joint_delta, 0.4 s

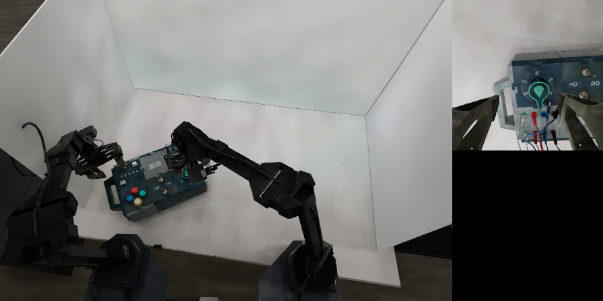R joints 51 26 -15 0 79 -152, 294 88 204, 0 0 -100, -38 92 0, 67. L joints 21 -7 34 -11 63 -2, 284 361 192, 7 -14 -99, -45 88 -15, 67. Camera -98 -33 995, 51 1 -86, 3 -100 1

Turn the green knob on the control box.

R501465527502500498501 L503475516499508501501
